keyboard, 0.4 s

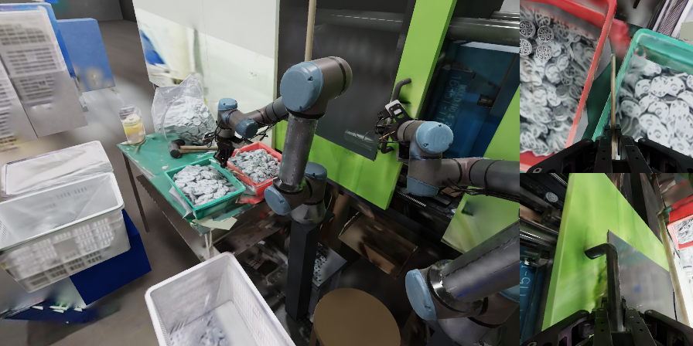R 446 424 916, 4 34 94, -100 -1 5, 19. L -168 702 1116, -14 99 10, -55 1 -83, 9. Camera 823, 0 56 83, 100 0 0

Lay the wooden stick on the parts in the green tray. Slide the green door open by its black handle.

R> a15 w19 q2 x19 L> a22 s8 e1 x9
